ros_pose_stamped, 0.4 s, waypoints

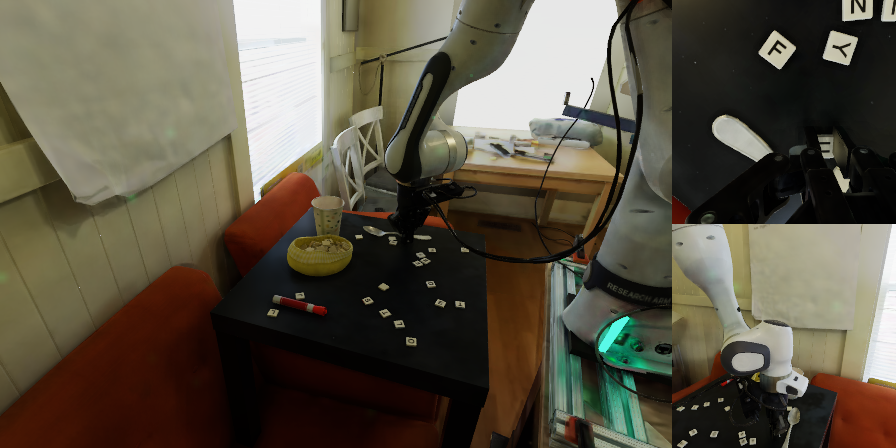R 434 -191 18, -1 -2 -100, 51 86 -2, 17. Camera 206 666 520, 41 -78 -47, -88 -47 1
pose: {position: {x: 0.4343, y: -0.1907, z: 0.0177}, orientation: {x: -0.262, y: -0.965, z: 0.009, w: 0.002}}
gripper: {position: 0.0171}

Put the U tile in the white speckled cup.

pose: {position: {x: 0.5542, y: -0.1467, z: 0.1308}, orientation: {x: -0.224, y: -0.975, z: 0.002, w: 0.006}}
gripper: {position: 0.0002}
